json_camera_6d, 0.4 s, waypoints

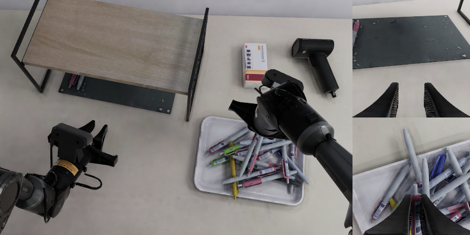R 190 20 813, 5 17 98, 89 44 -12, 9. L -187 26 863, 33 -62 71, 93 33 -14, 26. Camera 877, 0 -37 -93
{"right": {"position": [0.190, 0.020, 0.813], "rotation": [0.451, -0.883, 0.132, 0.891, 0.437, -0.124], "gripper": 0.009}, "left": {"position": [-0.187, 0.026, 0.863], "rotation": [0.146, -0.712, -0.687, 0.934, 0.328, -0.142], "gripper": 0.026}}

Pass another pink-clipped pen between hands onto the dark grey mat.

{"right": {"position": [0.164, 0.065, 0.784], "rotation": [0.645, -0.727, 0.235, 0.758, 0.648, -0.075], "gripper": 0.000}, "left": {"position": [-0.084, 0.094, 0.805], "rotation": [0.197, -0.653, -0.731, 0.857, 0.477, -0.195], "gripper": 0.027}}
